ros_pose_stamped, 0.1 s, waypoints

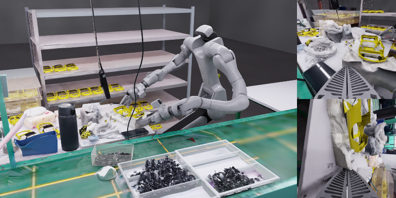R 524 -263 25, 82 16 -54, 53 11 84, 0. L 492 101 48, 60 -64 -49, -73 -68 -1, 0. Camera 1021 1680 814, -33 -88 -34, -94 35 0
right_pose: {position: {x: 0.5237, y: -0.2632, z: 0.0251}, orientation: {x: 0.555, y: 0.680, z: 0.369, w: 0.305}}
right_gripper: {position: 0.0000}
left_pose: {position: {x: 0.4925, y: 0.1010, z: 0.0477}, orientation: {x: 0.790, y: -0.346, z: 0.466, w: 0.198}}
left_gripper: {position: 0.0000}

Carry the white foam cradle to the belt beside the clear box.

right_pose: {position: {x: 0.5225, y: -0.2565, z: 0.0250}, orientation: {x: 0.558, y: 0.679, z: 0.369, w: 0.303}}
left_pose: {position: {x: 0.4907, y: 0.0957, z: 0.0480}, orientation: {x: 0.790, y: -0.345, z: 0.465, w: 0.203}}
